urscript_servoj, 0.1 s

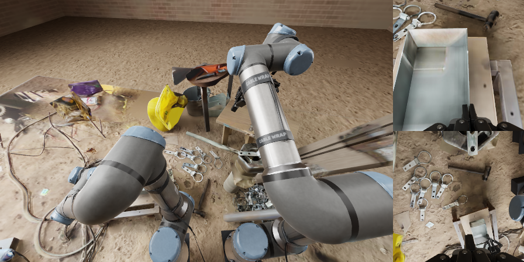R joints 274 -88 -71 -114 114 105, 434 -152 632, -7 39 -92, -97 17 15, 0. L joints -20 -100 -123 -81 76 159, 287 377 193, 5 -58 -81, -100 -9 0, 4. Camera -114 27 1090, 68 -2 -73, -5 -100 -3
servoj([4.7905, -1.5283, -1.2348, -1.9970, 1.9823, 1.8359]) # right
rq_move(255) # right
servoj([-0.3407, -1.7436, -2.1457, -1.4052, 1.3272, 2.7815]) # left
rq_move(243) # left

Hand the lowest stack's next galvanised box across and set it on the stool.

servoj([-0.3402, -1.7635, -2.1583, -1.3744, 1.3281, 2.7820]) # left
rq_move(254) # left
